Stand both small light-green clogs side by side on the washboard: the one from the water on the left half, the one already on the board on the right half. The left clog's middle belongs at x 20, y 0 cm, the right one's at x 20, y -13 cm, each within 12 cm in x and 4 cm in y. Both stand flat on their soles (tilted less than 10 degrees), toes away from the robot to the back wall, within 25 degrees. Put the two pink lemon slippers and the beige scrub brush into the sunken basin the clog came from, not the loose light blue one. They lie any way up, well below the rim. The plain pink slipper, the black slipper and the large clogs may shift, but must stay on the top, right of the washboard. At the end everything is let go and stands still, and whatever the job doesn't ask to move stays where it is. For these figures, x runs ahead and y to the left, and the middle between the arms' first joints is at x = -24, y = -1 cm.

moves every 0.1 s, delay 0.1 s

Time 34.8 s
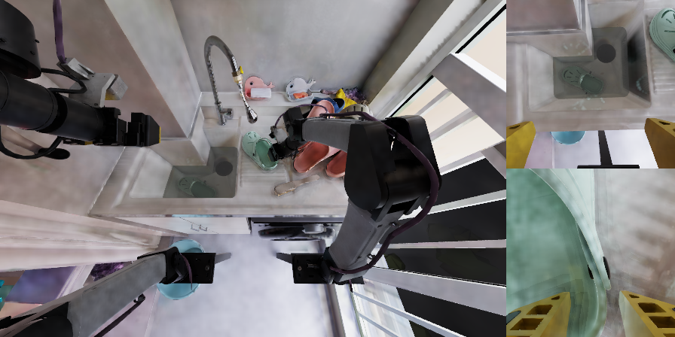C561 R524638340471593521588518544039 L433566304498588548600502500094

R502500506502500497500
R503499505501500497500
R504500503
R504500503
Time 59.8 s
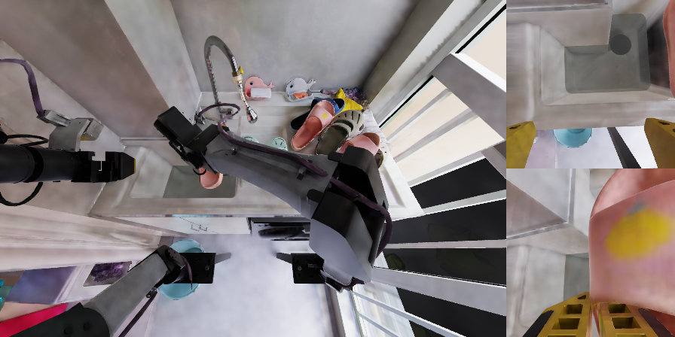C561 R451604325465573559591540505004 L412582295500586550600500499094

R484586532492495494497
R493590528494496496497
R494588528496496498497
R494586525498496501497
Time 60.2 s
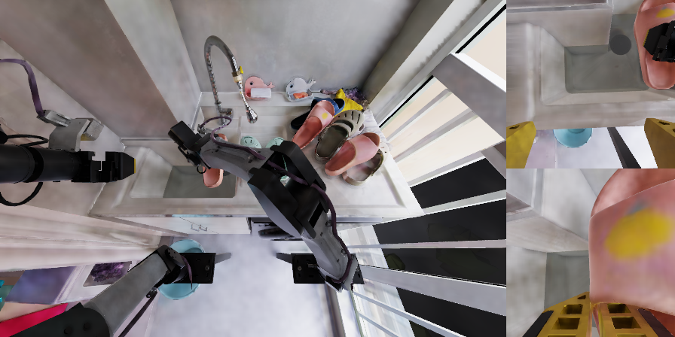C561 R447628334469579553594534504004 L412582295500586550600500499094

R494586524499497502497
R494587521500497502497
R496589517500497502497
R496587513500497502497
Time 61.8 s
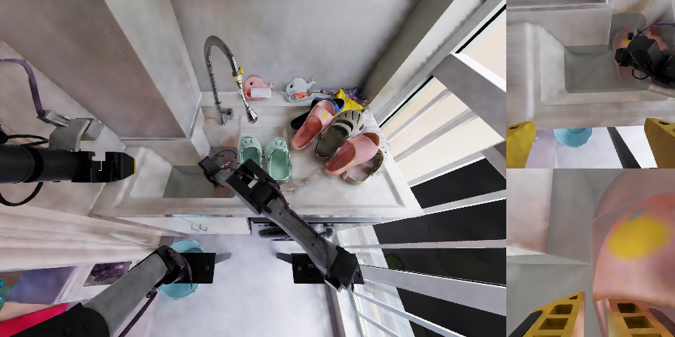C561 R444682344466577554593537506028 L412582295500586550600500499094

R510525496496498498500
R511526495496499497500
R510521494496499497500
R505512495497499498500
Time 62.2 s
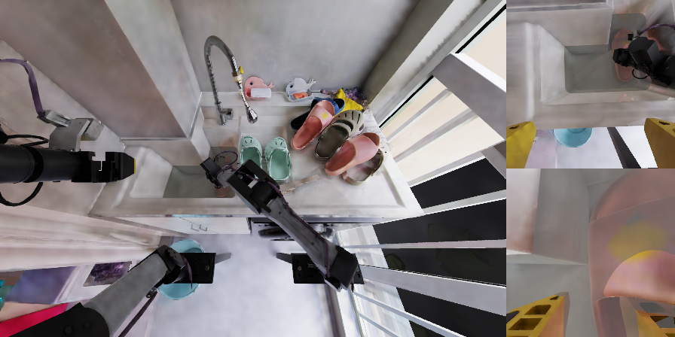C561 R445686344466578553593536506041 L412582295500587550600500499094

R500502496
R500499498
R500499498
hold
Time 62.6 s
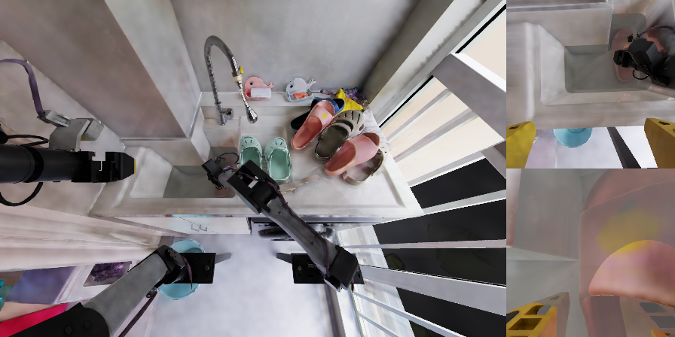C561 R446688343466579551593536506041 L412582295500587550600500499094

hold
hold
hold
R499498500
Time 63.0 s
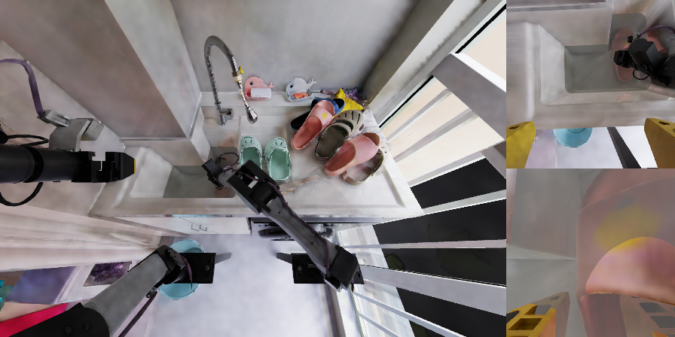C561 R446688343467580551593535506041 L412582295500587550600500499094

R499498500
R499497500
R499497501
R500497501
R500497501
R504486493
R509474485
R511451480500502500500
R506429480500504500500
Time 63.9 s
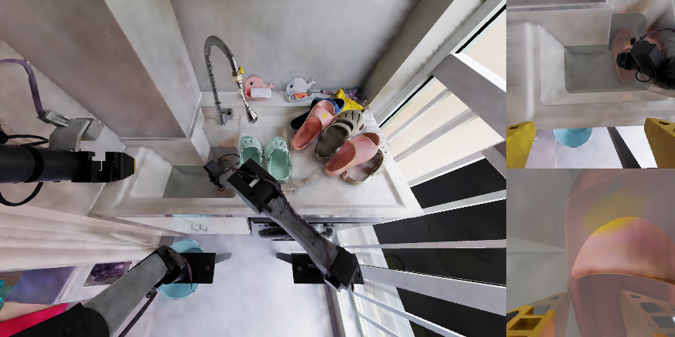C561 R450687339469582548594532505041 L412582295500587550600500499094

R496411483501506501500
R493403483500507499500
R497406481498509497500
R505415477495510494500
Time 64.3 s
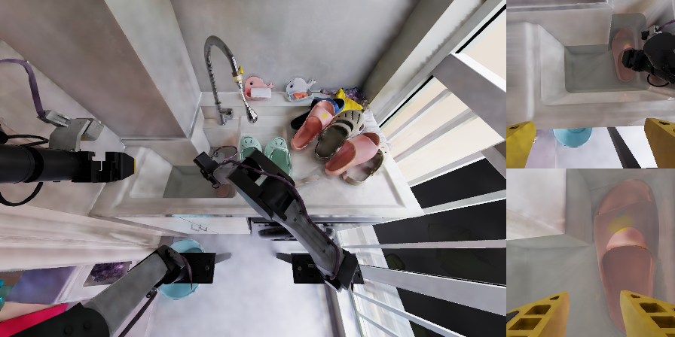C561 R448661334470582549594534503041 L412582295500587550600500499094

R515421475494512491500
R522422473493514490500
R538425470493517490500
R551429468493520490500
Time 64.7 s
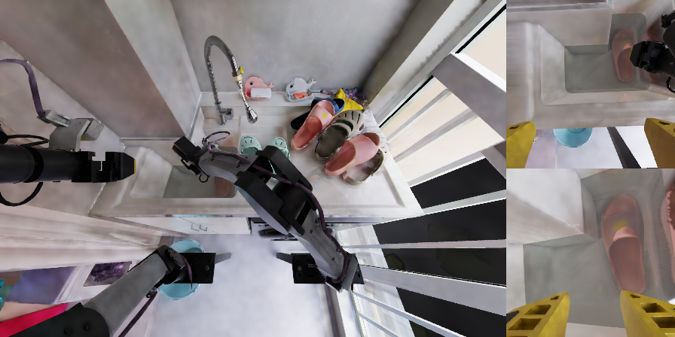C561 R449636328477585547595529493041 L412582295500587550600500499094

R569442466494523489500
R579453466494525489500
R588470465494526488500
R593481467494526488500
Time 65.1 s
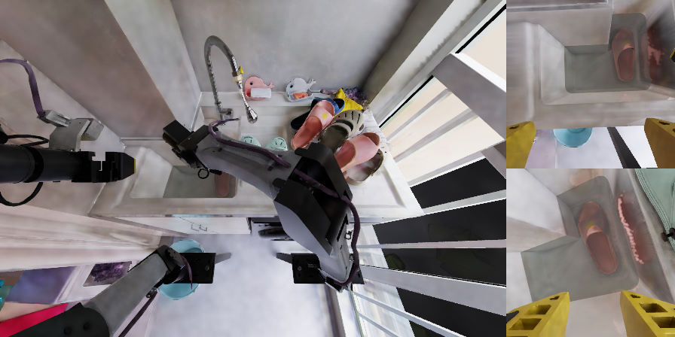C561 R465616318491589545594523473041 L412582295500587550600500499094

R594488470495527489500
R596488475496528490500
R595489479498530491500
R595491480498532491500
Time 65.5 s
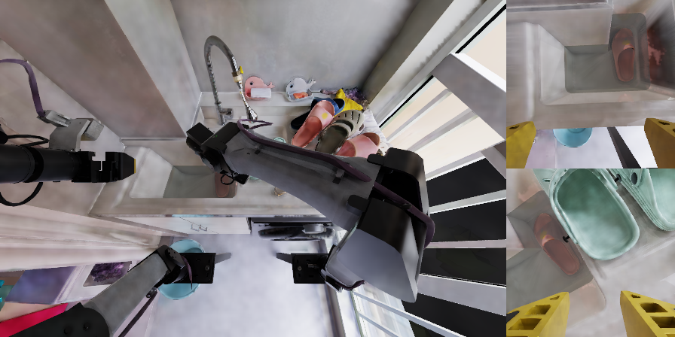C561 R491612309509592539586512450041 L412582295500587550600500499094

R595500485497535490500
R595507489496537490500
R590516496496538490500
R585521499496538491500
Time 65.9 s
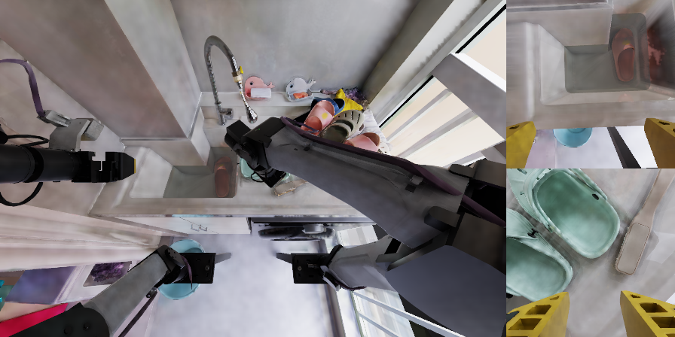C561 R518612306526592529564506423041 L412582295500587550600500499094

R567517500498531492500
R551513499499524493500
R530508497499514494500
R516505496499507495500
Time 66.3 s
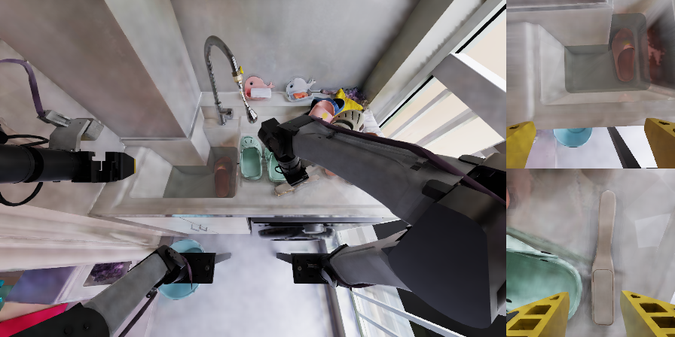C561 R538617308537592516537502407041 L412582295500587550600500499094

R510504495498503495500
R510504495498502495500
R510504495498502495500
R510504495498502495500
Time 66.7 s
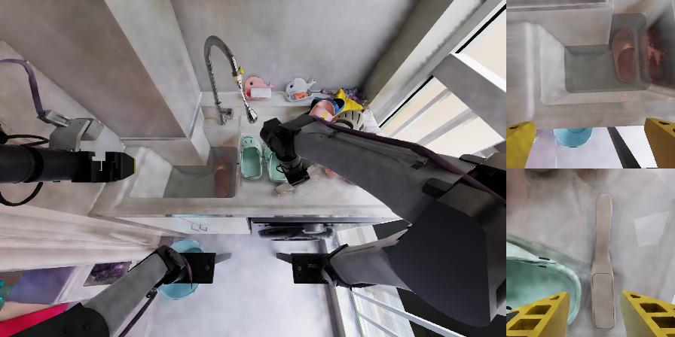C561 R539617308537591516534502406041 L412582295500587550600500499094

R508504496498502495500
R507503497498501496500
R505502497498501497500
R503501497
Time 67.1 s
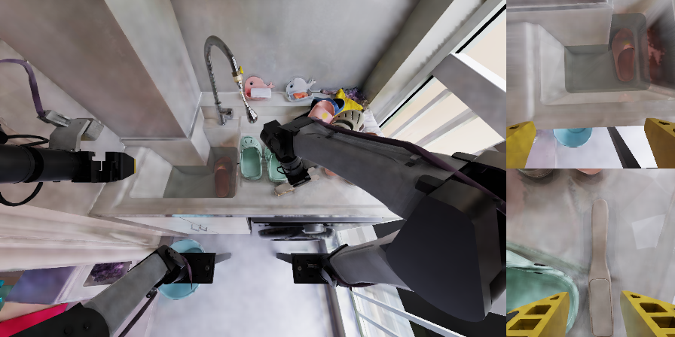C561 R540618307541590515533500406041 L412582295500587550600500499094

R502500497
hold
hold
hold
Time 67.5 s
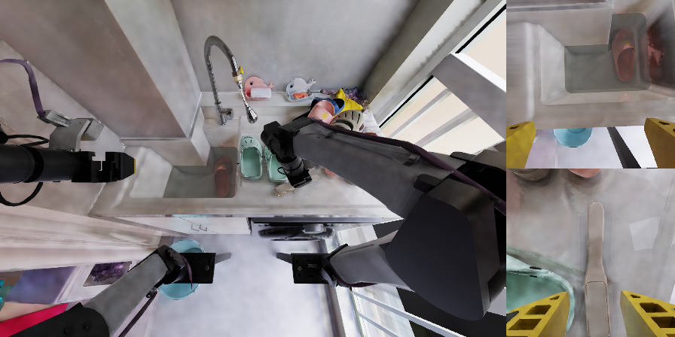C561 R541618306542590513533499405041 L412582295500587550600500499094

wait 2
R502510505501499504500
R504521510502498507500
R510530511502498508500
R509533512503498509500
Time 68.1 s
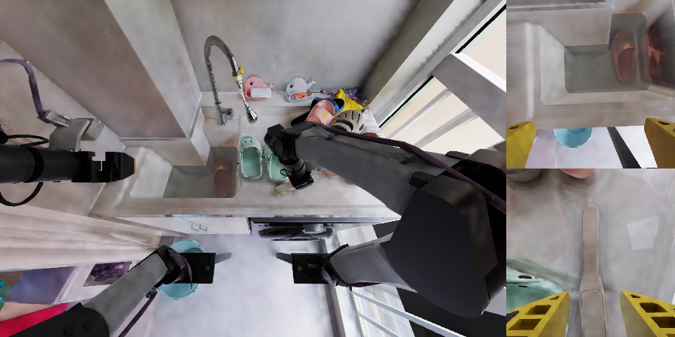C561 R545622306542590511531497405041 L412582295500587550600500499094

R505531513503498508500
R502529514504497507500
R498524514504497506500
R497522513503497506500
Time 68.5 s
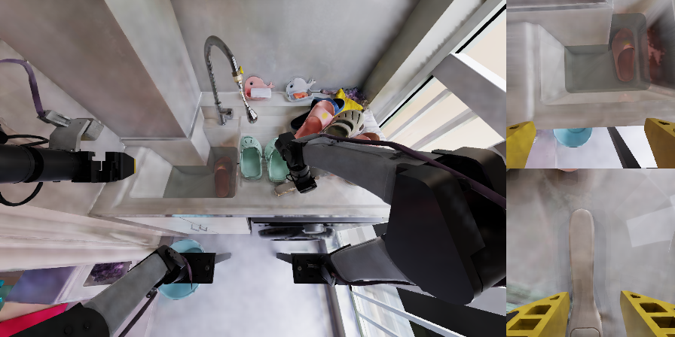C561 R550632306540591510530497405041 L412582295500587550600500499094

R496517512503497505500
R496515510502497505500
R496511508502498504500
R495507507502498504500
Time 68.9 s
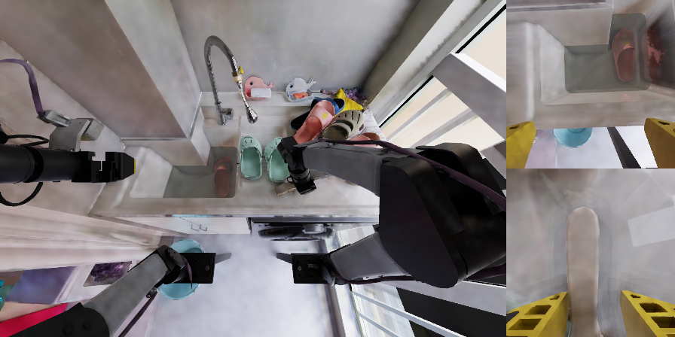C561 R552637307539591510530498405041 L412582295500587550600500499094

R494504507502498504500
R494503506502498504500
R494502506501498504500
R494502505501498504500
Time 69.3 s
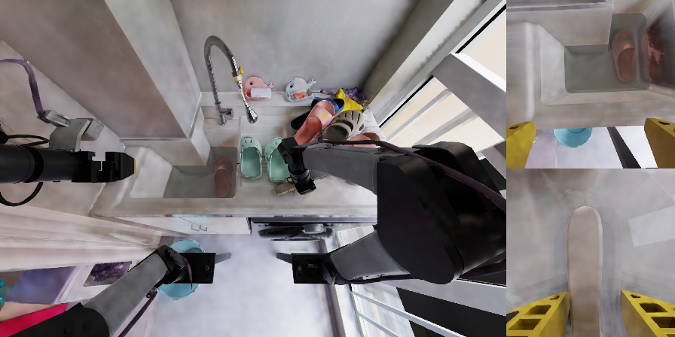C561 R552638307539591511531498405041 L412582295500587550600500499094

R494502505501498504500
R494502505501498504500
R496501504501499503460
R497500502501500502460
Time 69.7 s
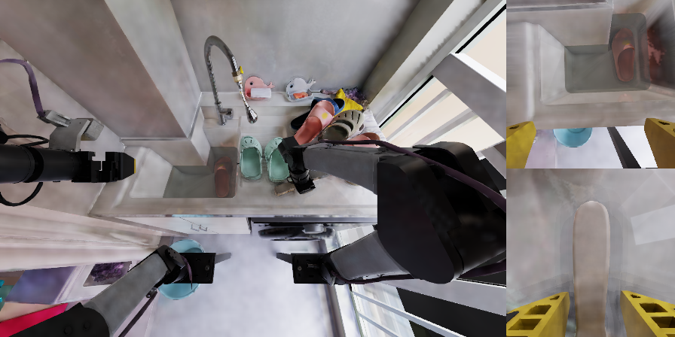C561 R551639308536592512532500405031 L412582295500587550600500499094

R498500501500500501479
R499500500500500500481
R500499500500500499481
R500499500500500499481
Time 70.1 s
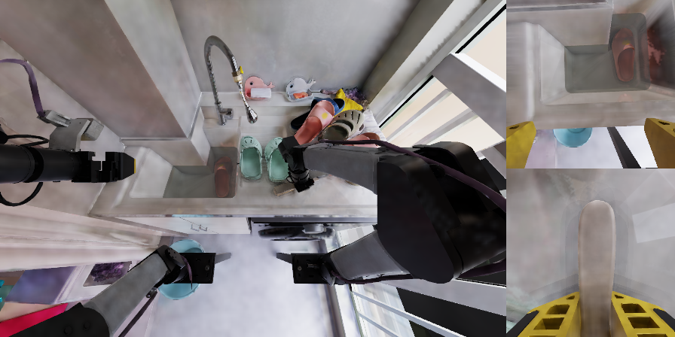C561 R551639308535593512532500405019 L412582295500587550600500499094

R499486499
R497473498
R495453498
R493436498
R493437496
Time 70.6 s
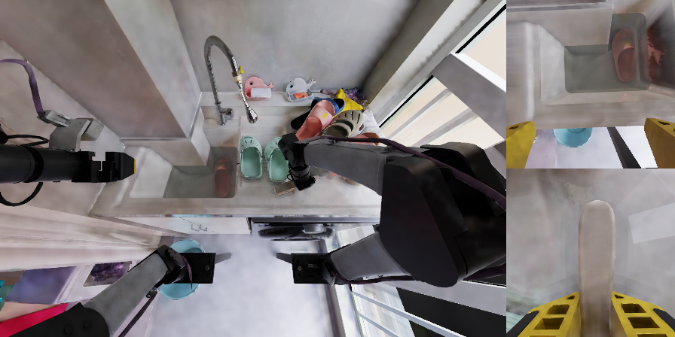C561 R550633309536593511532499405019 L412582295500587550600500499094

R496448491
R500470488
R502483489498501498490
R501489493
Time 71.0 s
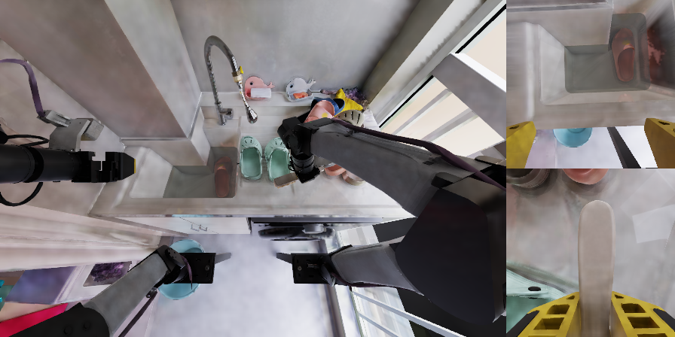C561 R548620309535593512533500405019 L412582295500587550600500499094

R500489496
R499489498
R499489499
R499490500
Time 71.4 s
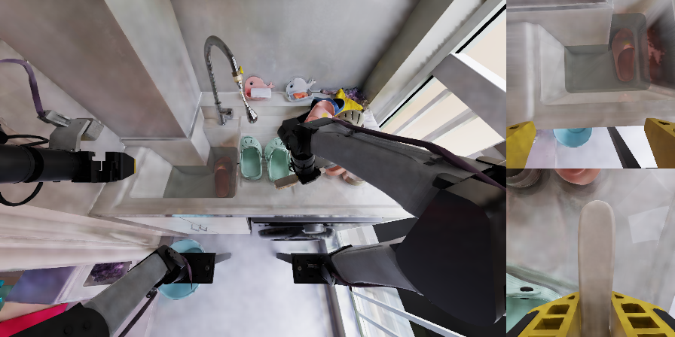C561 R548620307536593510532498405019 L412582295500587550600500499094

R500492501
R500495502
R501498502
R501499502
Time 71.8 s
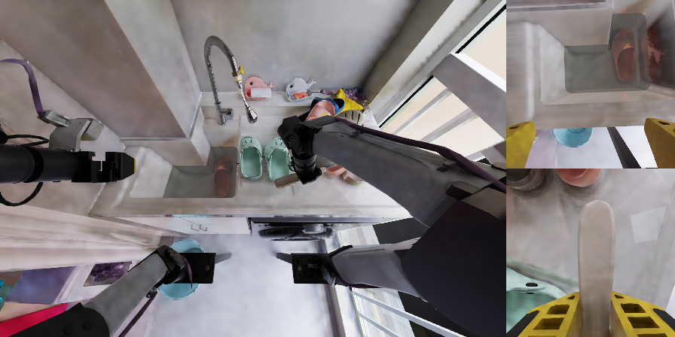C561 R548618307535593512532500405019 L412582295500587550600500499094

hold
hold
hold
R489496506500493501490
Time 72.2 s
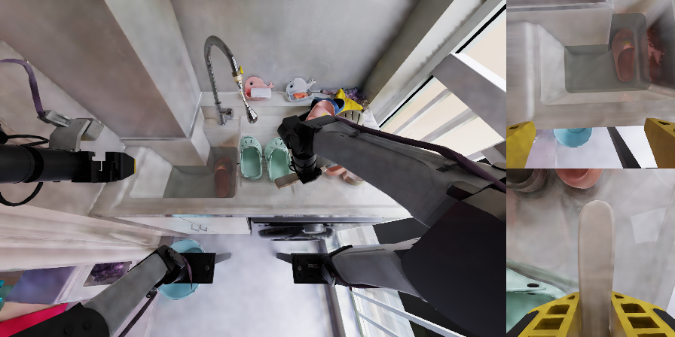C561 R548617307536593512532500405019 L412582295500587550600500499094

R478492511500487502490
R460488517500475504490
R448488519499467505490
R439494515498461505490
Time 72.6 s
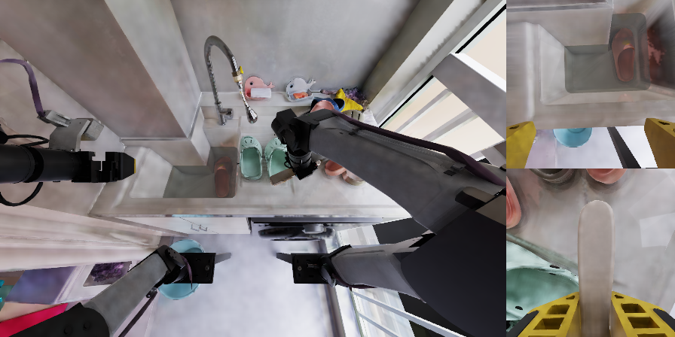C561 R541612312532592521545505411019 L412582295500587550600500499094

R432500511497459506490
R428505507498457506490
R425507505499456507490
R422508505501456508490
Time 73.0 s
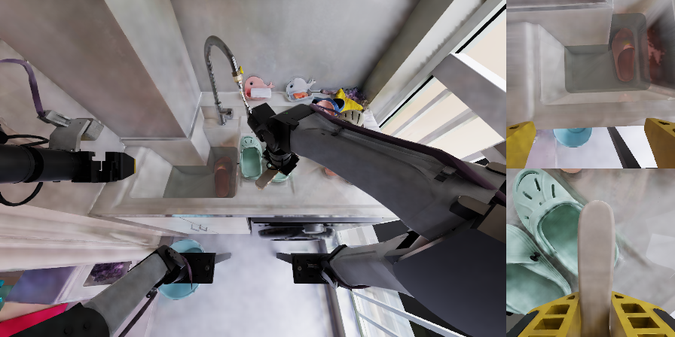C561 R521609314518593531576507435019 L412582295500587550600500499094

R419509506501456508490
R413512509503456509490
R409513512504456509490
R406516515506456510490
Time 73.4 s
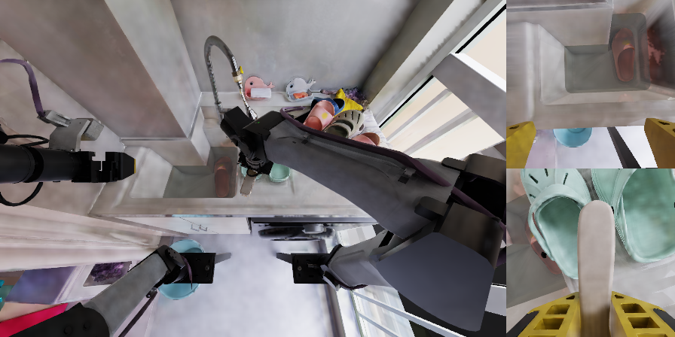C561 R499610314500593536595511472019 L412582295500587550600500499094

R404517518507456511490
R403519521508458512490
R402519523509459513490
R403523524510460513490
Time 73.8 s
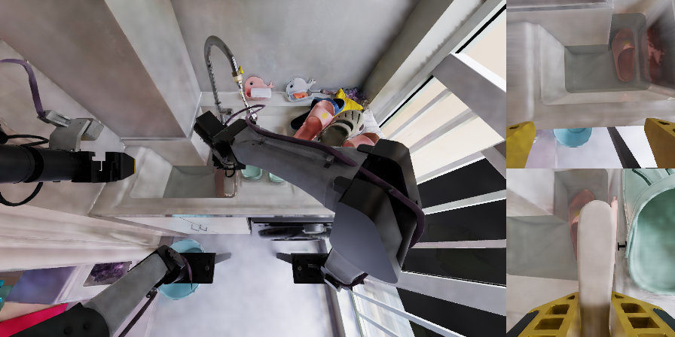C561 R473616318480591536598517511019 L412582295500587550600500499094

R404526524510461513490
R409535522509464512490
R414542521508467512490
R427556517506474510490
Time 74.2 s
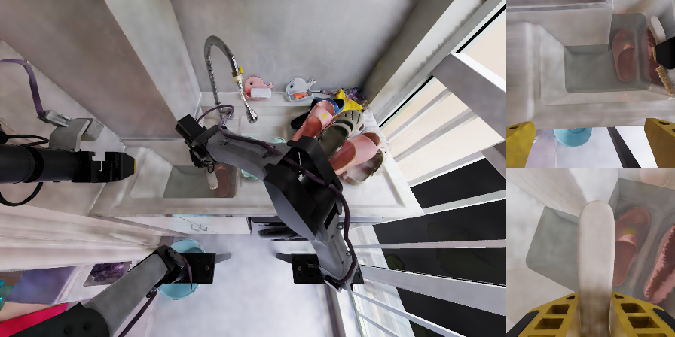C561 R448625326462586534588522543019 L412582295500587550600500499094

R438566514505479509490
R452576510503485507490
R461581509502489507490
R469583507502492507490
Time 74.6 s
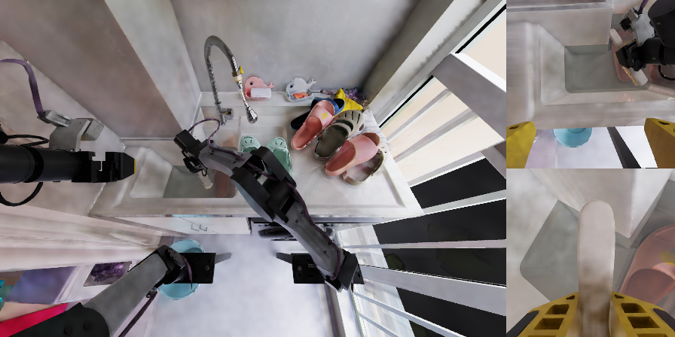C561 R433647331455584530579522557019 L412582295500587550600500499094

R473582507502494507490
R478582506502495507490
R481581505502495508490
R485570502502495508490
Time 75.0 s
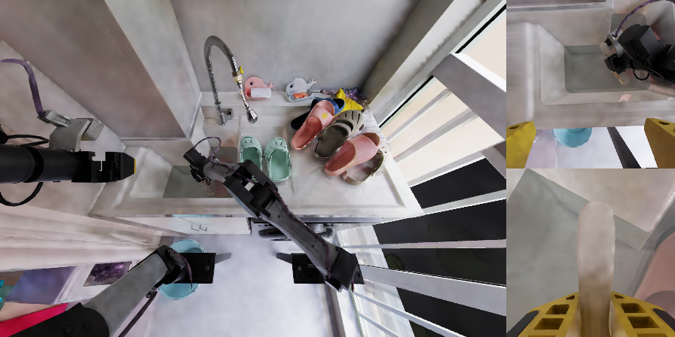C561 R429673333455584529578522558019 L412582295500587550600500499094

R488560501501495507490
R489540500501495507490
R488524501502495507490
R490513499501495507490
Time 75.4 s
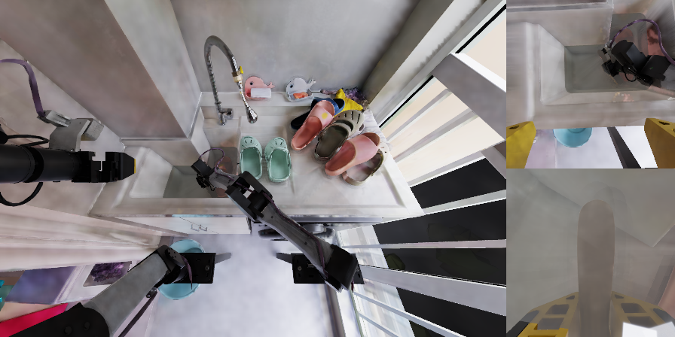C561 R429691334454584529578522559019 L412582295500587550600500499094

R490510499501495507490
R492511498500496506490
R494513496500496505490
R495514495499496505525
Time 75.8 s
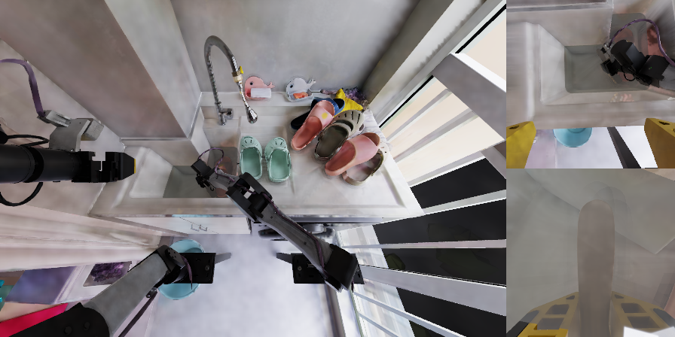C561 R427691335452582530577523559019 L412582295500587550600500499094

R496514495499496504525
R496514495499496504521
R497514495499496504500
R498514494499496503500
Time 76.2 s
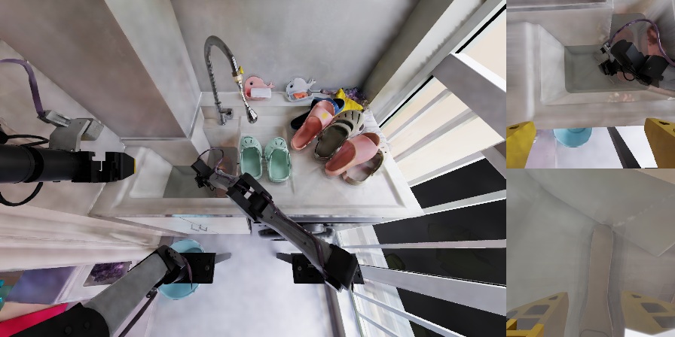C561 R427691335451582530577524560043 L412582295500587550600500499094

R499510496499497502500
R500505498
R501502499
R501501500
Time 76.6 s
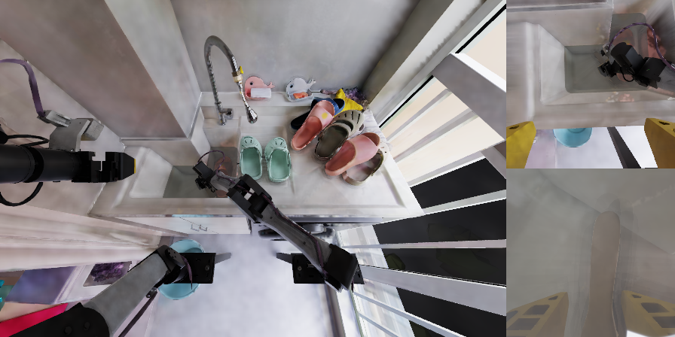C561 R426694333448581528574527562043 L412582295500587550600500499094

R502502500
R503502500
R502502500
R502502499
R502502499
R502502499
R502502499
R502501500
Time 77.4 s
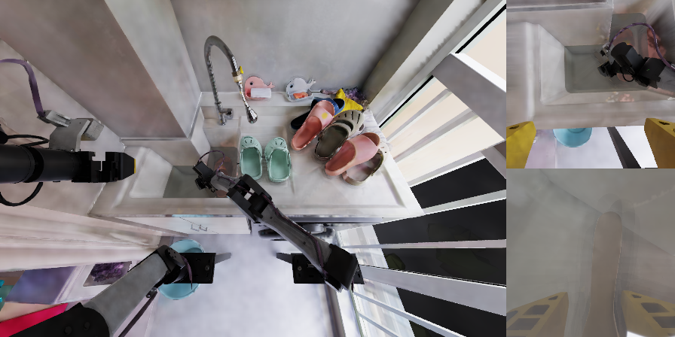C561 R426694333447580528574527562043 L412582295500587550600500499094

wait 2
R508489495
R516478491
R524457488500502500500
R523438491501503502500
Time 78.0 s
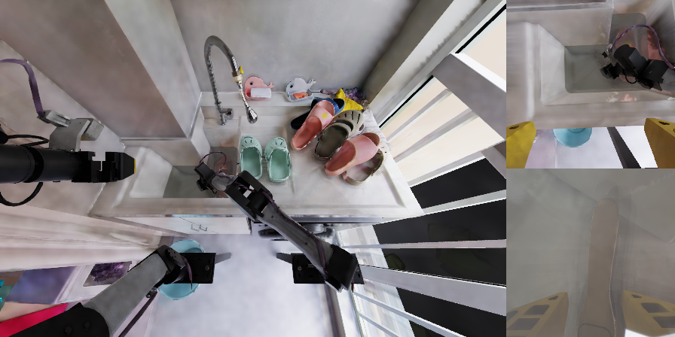C561 R431694329449582526574526562043 L412582295500587550600500499094

R513411501506506508500
R502389511510508513500
R497378516512509515500
R498377517512510515500
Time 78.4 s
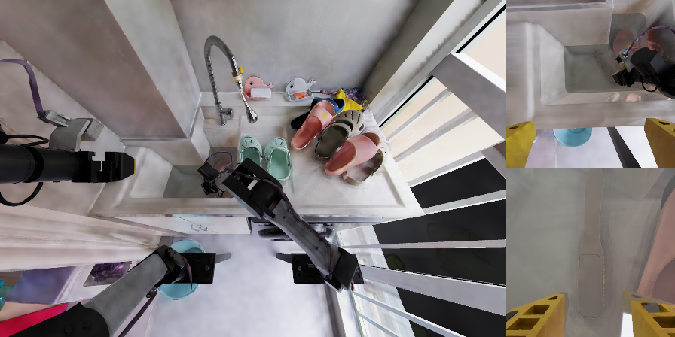C561 R441679322453585524576525560043 L412582295500587550600500499094

R504384513511511514500
R512393508509511512500
R521401505508512510500
R528404503507514510500
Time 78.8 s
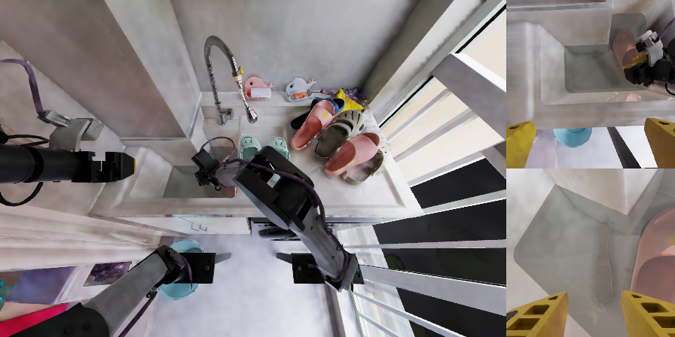C561 R444649322447577535578528557043 L412582295500587550600500499094

R541411502507516509500
R551417502507518509500
R562427502507520508500
R568435502507521508500
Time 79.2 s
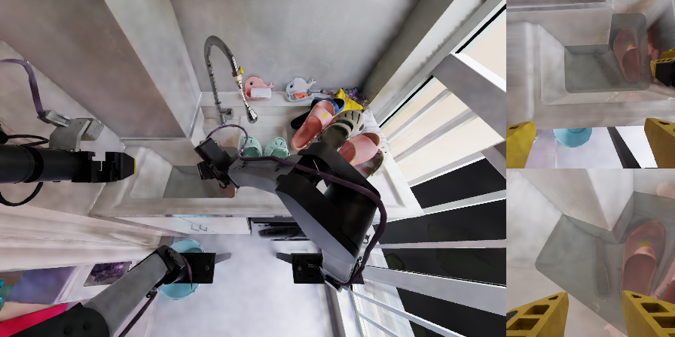C561 R456626320447572545582530548043 L412582295500587550600500499094

R573445502508522508500
R576452502508523508500
R578457507508524508500
R578459511509525509500
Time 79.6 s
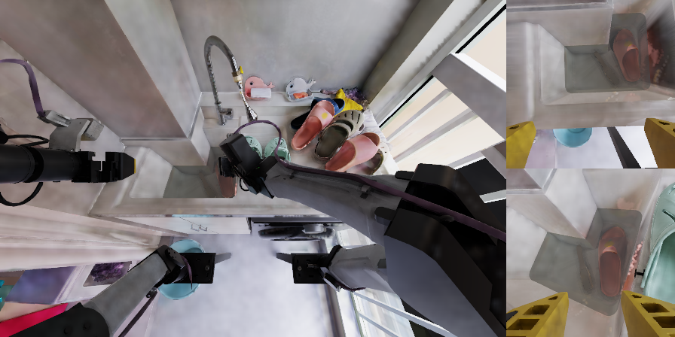C561 R480614318454567558589532533043 L412582295500587550600500499094

R579462519510526508500
R579466522510527508500
R577471530511527507500
R575474534511527507500
